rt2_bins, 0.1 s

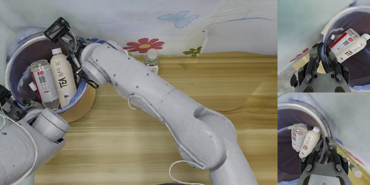R 620 162 279, 51 44 -74, 65 -76 0, 6. L 459 323 274, 49 44 -75, 72 -69 7, 7. Camera 207 8 1283, 24 -3 -97, -12 -99 0

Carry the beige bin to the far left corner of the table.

0 128 128 126 128 128 128 255 128 128 126 128 128 128 255
